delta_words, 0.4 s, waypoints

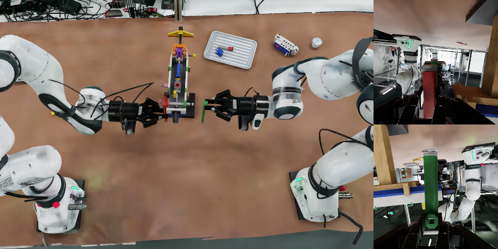R 85 964 545, -100 0 5, -5 -10 -99, 26. L -84 1035 542, 100 5 -3, 3 12 99, 24. Camera 1221, 0 90 43, 100 0 0

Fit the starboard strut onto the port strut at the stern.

R left 14 down 1 tipaway 0 close 26 L right 2 away 1 tipaway 1 tipright 1 close 24
